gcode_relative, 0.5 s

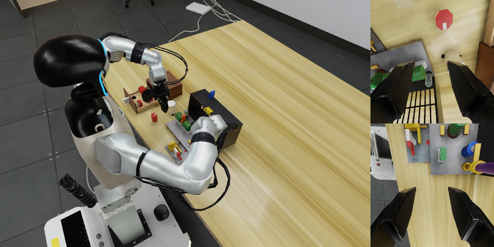R 267 -114 122, -2 27 -96, 100 3 -1, 43. L 256 150 97, 6 -3 -100, 23 97 -2, 41. Camera -16 -480 790, 33 56 -76, 86 -51 0

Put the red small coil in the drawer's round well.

T1 G91 G1 X0.0 Y0.0 Z0.0 A0.0 B0.0 C0.0 S43.3
T2 G91 G1 X-23.2 Y23.6 Z-13.2 A1.9 B1.9 C8.9 S41.7
